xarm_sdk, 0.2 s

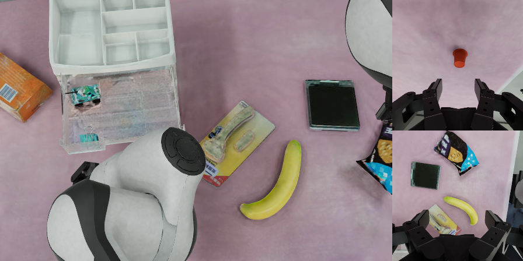R 329 -256 309, 0 -1 -100, -100 -1 0, 85. L 253 227 87, 4 62 -78, -100 -2 -7, 50. Camera 5 30 860, 45 -4 -89, -9 -100 0
right.set_servo_cartesian([329.4, -255.5, 308.6, -180.0, -0.8, -89.7])
right.set_gripper_position(850)
left.set_servo_cartesian([252.7, 227.4, 87.3, -174.9, 38.3, -85.4])
left.set_gripper_position(501)

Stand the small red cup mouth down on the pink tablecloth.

left.set_servo_cartesian([254.7, 228.5, 92.9, -175.0, 39.3, -85.0])
